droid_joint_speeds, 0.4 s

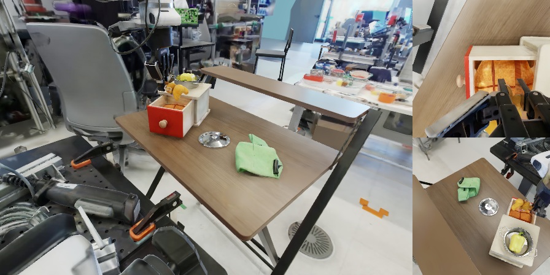R joints 53 27 -34 -120 21 142 65, 556 193 147, 2 0 -100, 86 50 2, 17. Camera 184 -369 355, 62 60 -51, 72 -70 4

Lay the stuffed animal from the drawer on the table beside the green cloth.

[-0.14, -0.30, -0.08, -0.44, -0.17, 0.20, -0.63, 1.00]
